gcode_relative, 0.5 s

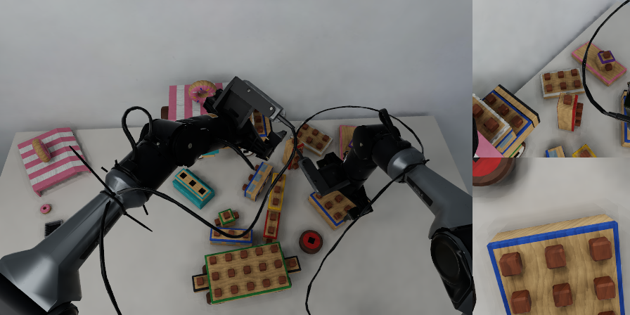R 359 -226 74, 1 7 -100, 93 36 3, 98. L 422 -46 286, 58 -61 -54, -75 -66 -6, 99. Camera 14 15 800, 54 -3 -84, -5 -100 0

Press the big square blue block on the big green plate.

T1 G91 G1 X2.1 Y-2.7 Z-15.2 A-1.6 B0.8 C4.4 S99.4
T2 G91 G1 X0.3 Y-0.1 Z0.1 A0.0 B0.0 C0.0 S99.4
